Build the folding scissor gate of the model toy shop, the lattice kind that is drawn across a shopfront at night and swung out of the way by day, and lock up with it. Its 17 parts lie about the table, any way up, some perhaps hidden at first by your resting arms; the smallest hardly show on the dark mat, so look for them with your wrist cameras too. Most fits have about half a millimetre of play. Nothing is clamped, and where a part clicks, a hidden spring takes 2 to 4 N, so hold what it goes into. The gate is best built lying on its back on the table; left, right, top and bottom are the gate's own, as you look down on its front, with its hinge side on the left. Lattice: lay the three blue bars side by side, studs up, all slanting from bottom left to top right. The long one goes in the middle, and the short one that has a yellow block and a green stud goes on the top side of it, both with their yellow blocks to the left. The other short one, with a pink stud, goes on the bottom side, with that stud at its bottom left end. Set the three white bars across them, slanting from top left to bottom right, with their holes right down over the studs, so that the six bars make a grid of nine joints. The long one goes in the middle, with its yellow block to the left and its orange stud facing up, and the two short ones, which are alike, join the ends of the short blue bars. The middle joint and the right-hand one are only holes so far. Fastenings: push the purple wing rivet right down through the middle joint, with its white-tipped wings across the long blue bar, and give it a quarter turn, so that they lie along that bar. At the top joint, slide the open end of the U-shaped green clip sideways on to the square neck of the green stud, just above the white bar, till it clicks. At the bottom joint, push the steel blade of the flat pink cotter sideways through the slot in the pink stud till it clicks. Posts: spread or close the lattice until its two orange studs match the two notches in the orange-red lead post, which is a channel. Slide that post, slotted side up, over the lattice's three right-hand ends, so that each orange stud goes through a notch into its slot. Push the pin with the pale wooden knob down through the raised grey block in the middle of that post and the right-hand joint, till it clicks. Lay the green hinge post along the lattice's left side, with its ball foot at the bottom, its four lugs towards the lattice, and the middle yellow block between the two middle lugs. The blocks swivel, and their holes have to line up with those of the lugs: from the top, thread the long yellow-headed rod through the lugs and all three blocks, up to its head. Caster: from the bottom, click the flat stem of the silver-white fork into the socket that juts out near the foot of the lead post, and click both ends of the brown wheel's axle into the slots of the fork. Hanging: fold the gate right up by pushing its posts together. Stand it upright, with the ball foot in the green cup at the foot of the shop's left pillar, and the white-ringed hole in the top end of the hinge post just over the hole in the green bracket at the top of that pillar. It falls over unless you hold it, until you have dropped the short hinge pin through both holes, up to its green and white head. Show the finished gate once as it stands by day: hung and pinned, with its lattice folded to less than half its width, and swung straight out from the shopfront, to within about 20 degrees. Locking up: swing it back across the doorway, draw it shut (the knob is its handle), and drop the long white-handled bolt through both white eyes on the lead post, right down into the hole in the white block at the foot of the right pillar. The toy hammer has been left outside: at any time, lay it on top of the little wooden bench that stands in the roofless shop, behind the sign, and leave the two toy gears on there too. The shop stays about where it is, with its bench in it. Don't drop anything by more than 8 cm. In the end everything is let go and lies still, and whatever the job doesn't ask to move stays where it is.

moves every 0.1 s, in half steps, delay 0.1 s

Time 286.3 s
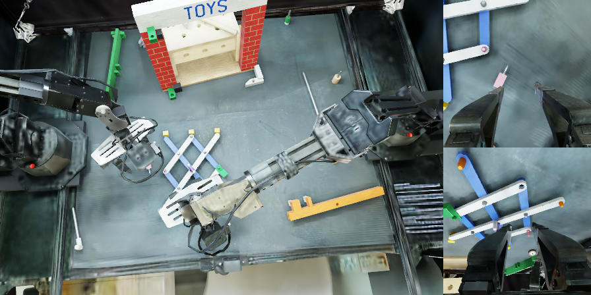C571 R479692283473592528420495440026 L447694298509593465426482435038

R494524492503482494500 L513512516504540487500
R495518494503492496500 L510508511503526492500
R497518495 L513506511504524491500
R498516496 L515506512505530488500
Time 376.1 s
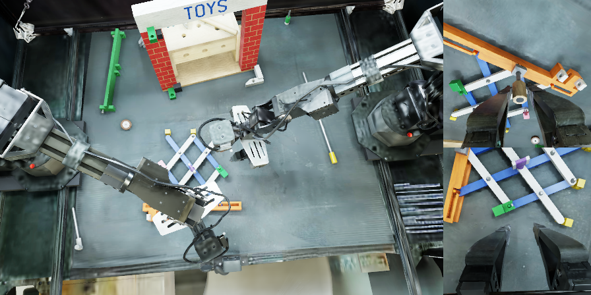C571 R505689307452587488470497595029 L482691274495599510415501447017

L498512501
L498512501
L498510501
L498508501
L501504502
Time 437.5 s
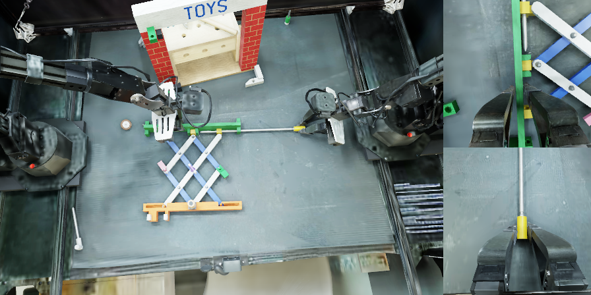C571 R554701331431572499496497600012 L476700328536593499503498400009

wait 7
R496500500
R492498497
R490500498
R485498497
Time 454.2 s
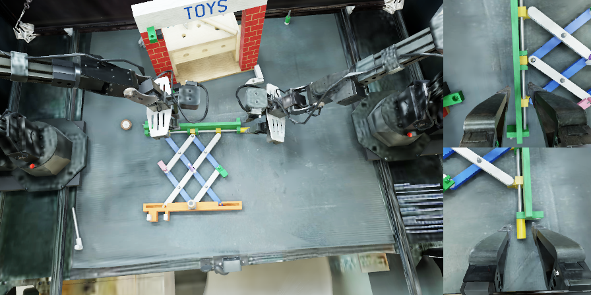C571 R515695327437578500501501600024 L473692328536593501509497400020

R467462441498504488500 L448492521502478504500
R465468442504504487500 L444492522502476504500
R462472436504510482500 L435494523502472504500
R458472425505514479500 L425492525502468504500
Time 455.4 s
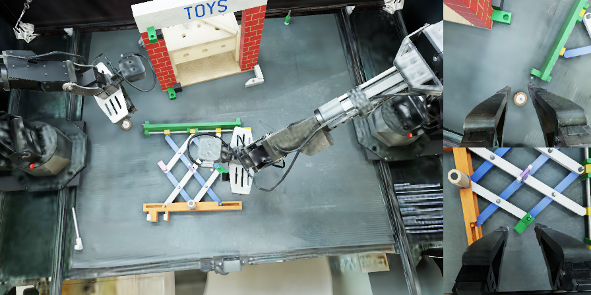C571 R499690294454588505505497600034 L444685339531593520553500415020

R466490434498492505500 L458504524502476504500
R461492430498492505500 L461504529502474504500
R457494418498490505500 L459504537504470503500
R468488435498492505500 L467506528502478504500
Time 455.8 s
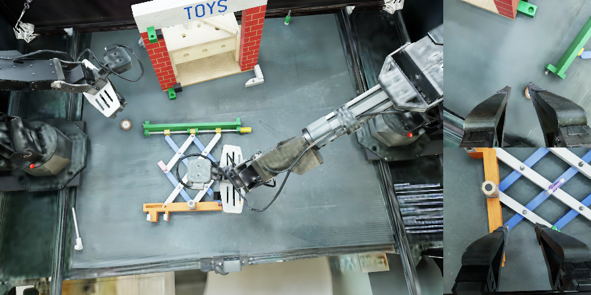C571 R493692283453588503500497600034 L438684344529592526565501424020

R479488455498494505500 L472512546501480502506
R482492471498496505500 L473514566500478500506
R482494473498496505500 L472518580500474500500
R484492479498498505500 L489520582498476501506
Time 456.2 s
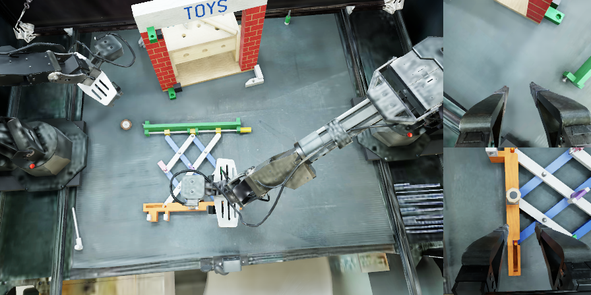C571 R492694279453588502498497600034 L433685354526591531574501433026

R489488483498498505500 L508520584497480499506
R490486485498498505500 L517520588499482498500
R491484487497498506500 L515514567499486498500
R491484487497500506500 L515514567502488499505
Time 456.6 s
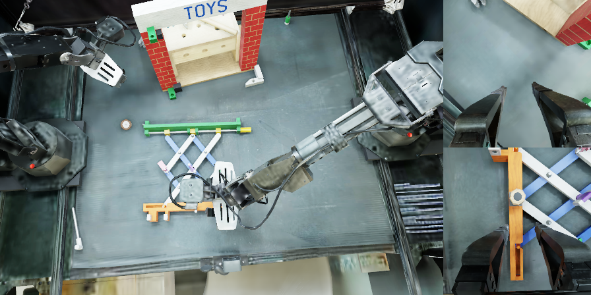C571 R491696278453588501497497600034 L434688367524591533581500442031

R492484489 L518518574502486499505
R494486489 L520522586501484497500
R494486489 L516516569499486498500
R494484489 L516516569499486498500
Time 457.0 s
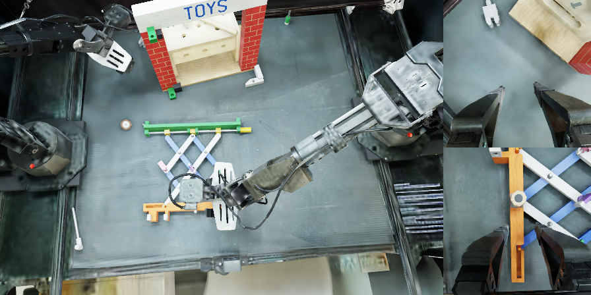C571 R491696278452588501497497600034 L436691378522591535585499448036

R495484491 L519518576502486499500
R494482489 L518520583501482497500
R495484491 L515516567502486499500
R494484492 L511514560502488499500
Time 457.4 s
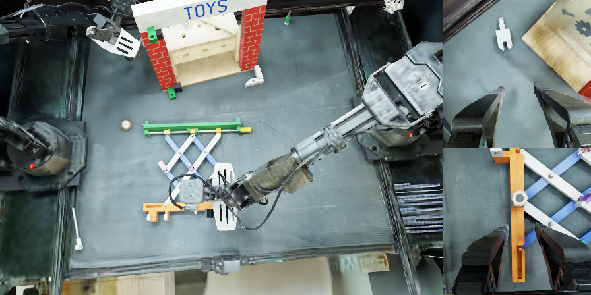C571 R491696277452588501497497600034 L439693389520591537589498455036

R494486497 L511514555502490499500
R495488498 L509514552499490498500
R497490499 L506510546500490500500
R497492499 L505508540502492499500
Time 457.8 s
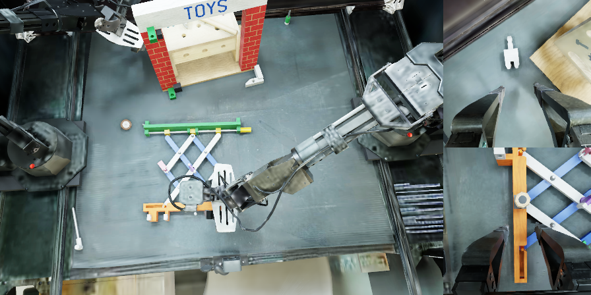C571 R490695276451587501497498600034 L441695397519590539591498459036

R498494501 L503508532502494499500
R500496500 L503508528
L503506528500494500500
L503506528500494500500
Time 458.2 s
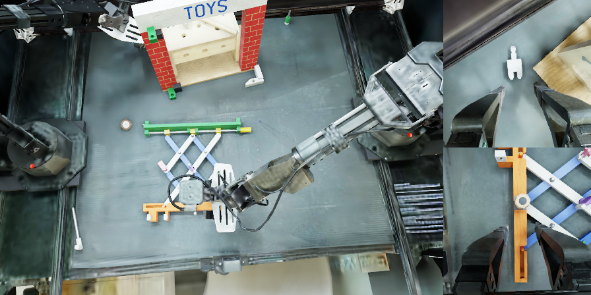C571 R490694276451587500497498600034 L442696400519590539592498461036

L503506528500494500500
L501504524
L498504517
L498502513
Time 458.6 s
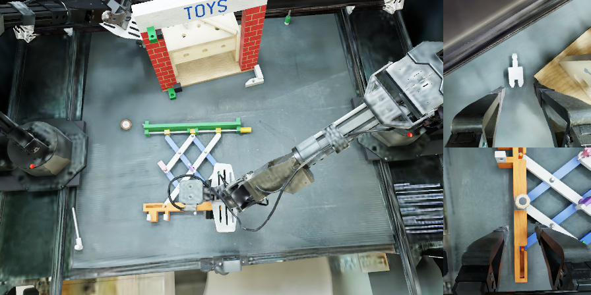C571 R490694276451587500497498600034 L443696402519590539592498462036

L497502511
L499502512
L498504510
L499502507
L498500505
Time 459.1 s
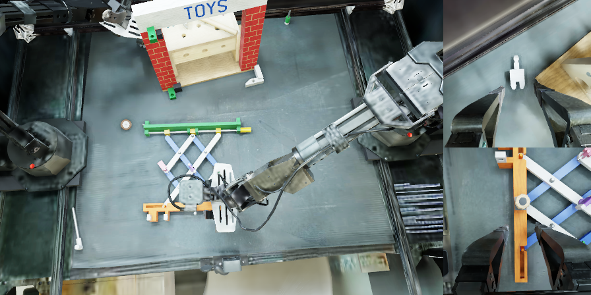C571 R490694276450587500497498600034 L443697403518590540593498463036

hold
hold
hold
hold
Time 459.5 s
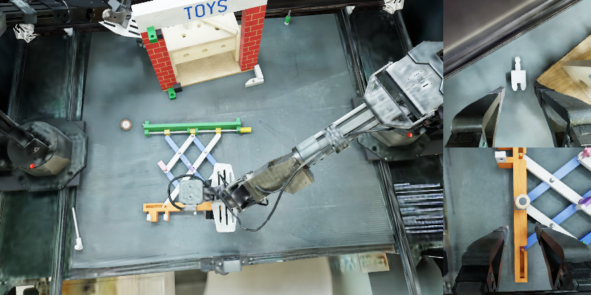C571 R490694276451587500497498600034 L442697404518590540593498463036

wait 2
L502512499
L502524499
L501526497
L499524494
L497526490
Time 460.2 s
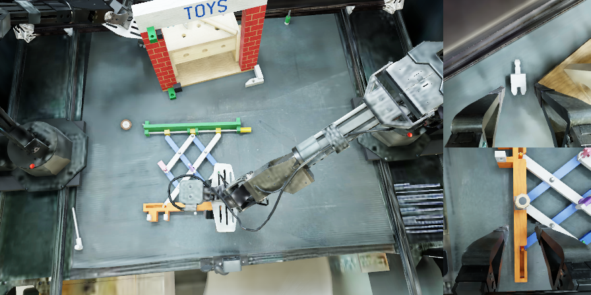C571 R490694276451587500497498600034 L443699405518589541593498463036

L497526490
L497526490
L496526488
L497526490
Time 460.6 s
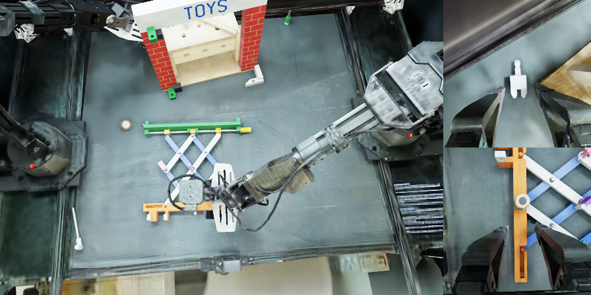C571 R490694276451587500497498600034 L443702405518589541593498463036

L496522488
L497514490
L496510488
L494508489
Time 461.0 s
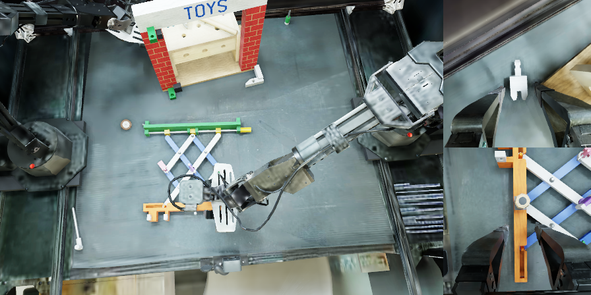C571 R490694276451587500497498600034 L443703405518589541593498463036

L496508488
L497508490
L498506492
L500504496500500500475
L500502496500500500475
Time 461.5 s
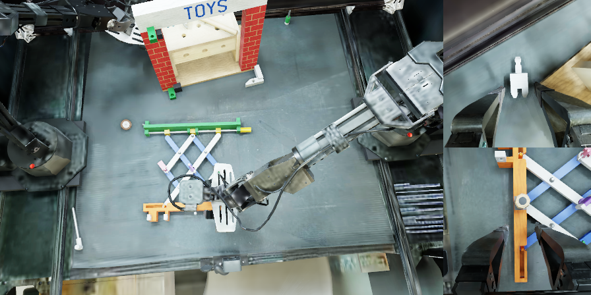C571 R490694276451587500497498600034 L443704404518590540593498464026

L501500497500502500486
L499500498500500500491
L499500498500500500491
L500500500500500500491
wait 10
L500484500
L500466500
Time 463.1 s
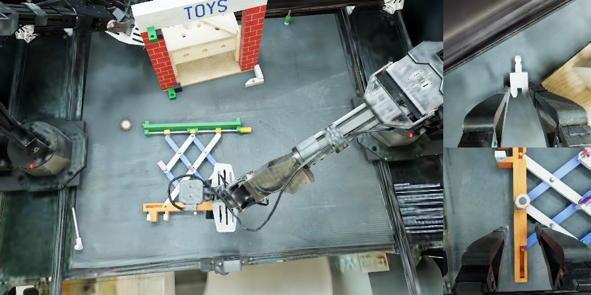C571 R490694276451587500497498600034 L442704404518590540593498464022

R500510500 L494460471500506500490
R497520499 L491456448504510498490
R499532498 L490462429504512498490
R500532500 L496472450502510499490
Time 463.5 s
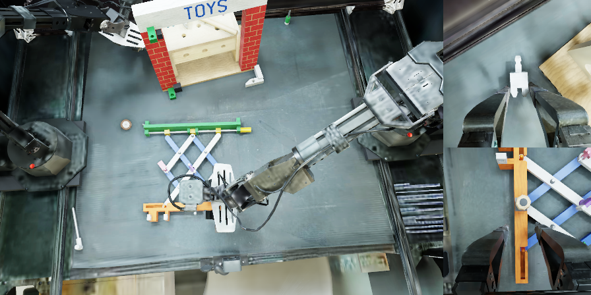C571 R489694276449586500497499600034 L440700396519590539592498461022

R503536501 L495476448502510499490
R503538501 L488476438502510499490
R505542502 L484472427502512499490
R505536502 L492478450502510499490
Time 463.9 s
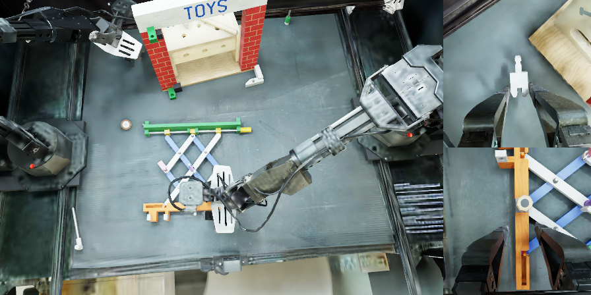C571 R489698276449586500497499600034 L438696385521590538590497456022

R505528502 L495482446502510499490
R505522502 L492482437502512499490
R505518502 L493480422500514500490
R505518502 L497486447500510500490
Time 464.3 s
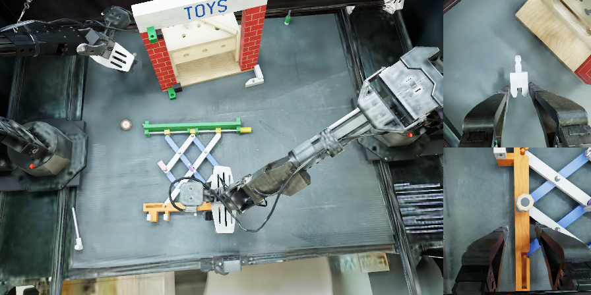C571 R489699276449586500497499600034 L436693374524590537587497450022

R505518502 L498490445500514500490
R503514501 L500492435500520500490
R502508499 L503490419498526501490
R502506499 L503492444499520503490
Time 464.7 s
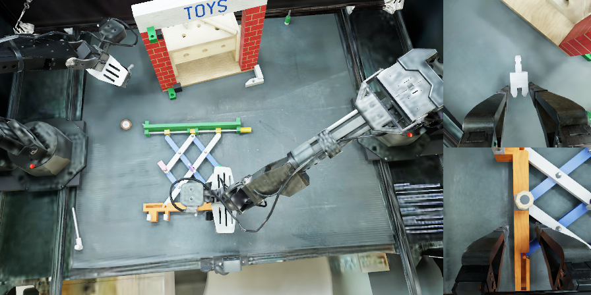C571 R490701276450587500497498600034 L436691362528590534581497442022

L504494444499520503490
L506496434499524503490
L509496418499528503490
L506500443498520501490
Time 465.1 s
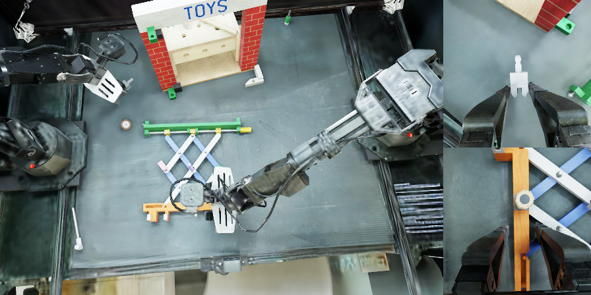C571 R490701276450587500497498600034 L437690351532590530572497431022

R500500500502500499479 L507500444498520501490
R500498500502500499479 L510500436499520503490
R499498498500500500487 L517498416499528503490
R499498498500500500493 L513500443499520503490
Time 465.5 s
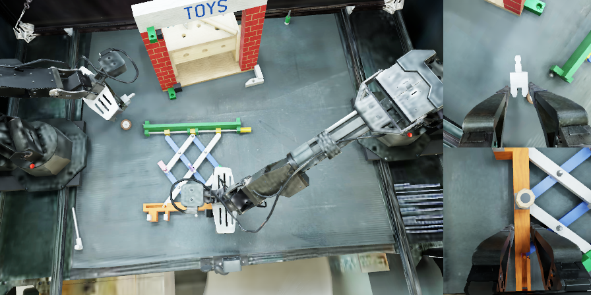C571 R490701276451587501497497600020 L438690339535590525563497422022

R499498498500500500494 L512500446499520503490
R499498498500500500494 L514502441500520504490
L522500421500528504490
L514502445500520504490
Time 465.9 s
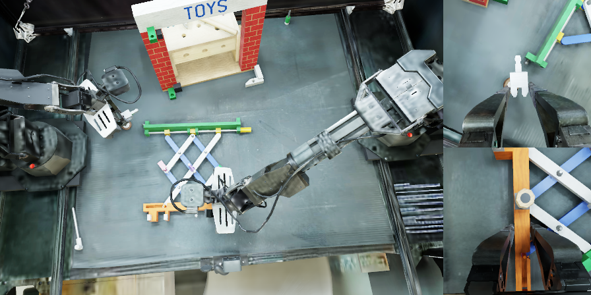C571 R490701276451587501497497600020 L441690327537591519553496415022

L512502446501520502490
L514502441501520502490
L517502421502526504490
L512502444502518504490
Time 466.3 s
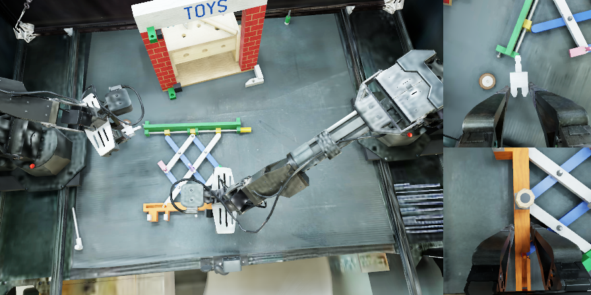C571 R490701276451587501497497600020 L442690316539591514542496409022

R497498499501500502504 L512502444503516501490
R497498499501500502490 L515502438502516499490
L516502417502522499490
R500500500500500500504 L513500443502516499490
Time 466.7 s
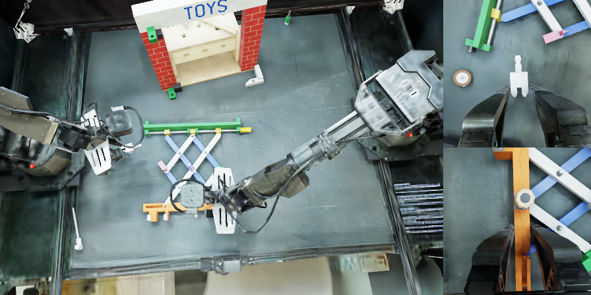C571 R490701276451587501497497600020 L443691304540591510533496406022

L513500443502514499490
L516500435502514499490
L514502414504522498490
R500500500500500500490 L511500440504516498490
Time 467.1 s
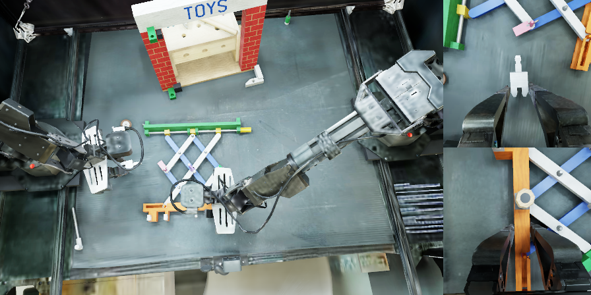C571 R490701276451587501497497600020 L443692293541591507525496403022

L511502440504516498490
R500500500500500500504 L514502432501514497490
L512504415501520497490
L512502437501514497490
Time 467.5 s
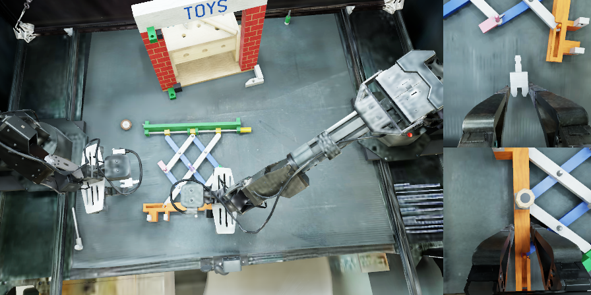C571 R490701276451587501497497600020 L443693282542591503516497401022

R500500500500500500490 L511504438503514496490
L513506434503514496490
R500500500500500500504 L511506426501518497490
L510504436501516497490
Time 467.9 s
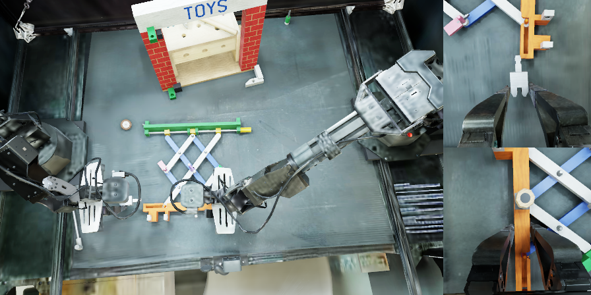C571 R490701276451587501497497600020 L444695272543590500507497400022

L510502459501510497490
L509510475
R500500500500500500490 L509518482
R500500500500500500504 L508522485
